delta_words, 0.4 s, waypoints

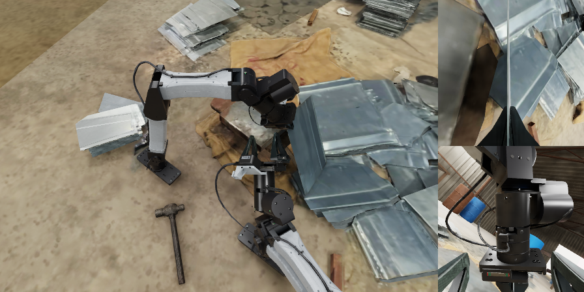R 124 537 394, 0 -48 88, 72 -61 -33, 76. L 230 600 492, 67 74 8, 70 -58 -42, 2. Camera 886, 0 82 57, 100 0 0

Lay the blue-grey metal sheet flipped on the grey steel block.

R right 1 up 2 away 2 tipaway 0 open 5 L right 6 up 71 near 2 ccw 1 tipright 7 close 2
